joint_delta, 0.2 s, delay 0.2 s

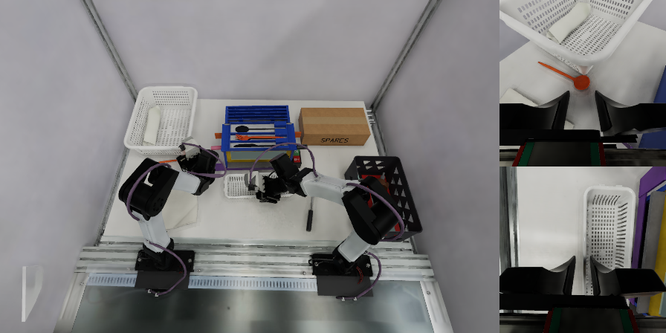R joints 39 94 49 -12 -32 -47, 237 -25 46, 3 70 -71, 99 6 10, 29. L joints -26 106 39 31 -58 -30, 391 271 46, 75 58 -32, 61 -79 -1, 52. Camera -171 2 960, 51 2 -86, 3 -100 0

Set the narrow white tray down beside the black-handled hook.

R501494504490501500471 L505516498521503503501
